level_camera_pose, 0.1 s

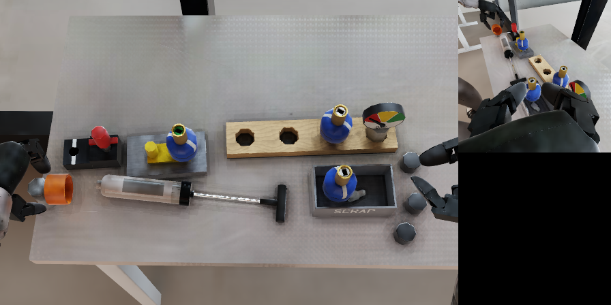R 219 680 258, -81 42 40, 44 0 90, 20, tips -11 69 128, -11 97 125, -47 42 59. L -309 812 291, 27 96 1, -1 -1 100, 48, tips 10 55 126, 10 112 133, 45 42 56. Camera 865, -3 92 39, 100 3 0
R555670314419542540544500590020t500500500i500500500m500500500 L423703323527596501499499600048t500500500i500500500m500500500

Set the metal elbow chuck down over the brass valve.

R555670314419542540544500590024i500499500 L423705322527596500499500600054t500501500i500499500
